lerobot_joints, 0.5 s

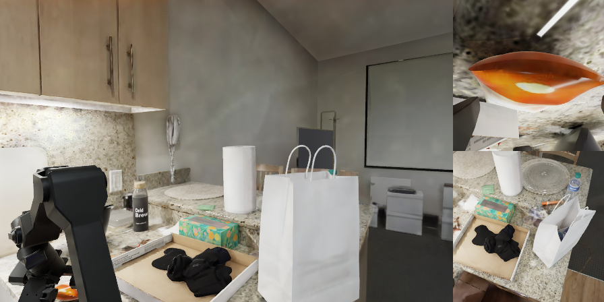R joints 85 120 77 -17 25 -137, 114 476 55, 46 41 -79, -59 80 8, 85. Camera -148 -246 443, 81 58 -6, 58 -81 -1
{"j1.pos": 85.2, "j2.pos": 119.7, "j3.pos": 77.0, "j4.pos": -17.4, "j5.pos": 24.9, "j6.pos": -136.5, "grip.pos": 99}

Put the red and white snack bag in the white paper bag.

{"j1.pos": 85.2, "j2.pos": 124.3, "j3.pos": 80.9, "j4.pos": -22.2, "j5.pos": 24.8, "j6.pos": -130.8, "grip.pos": 100}
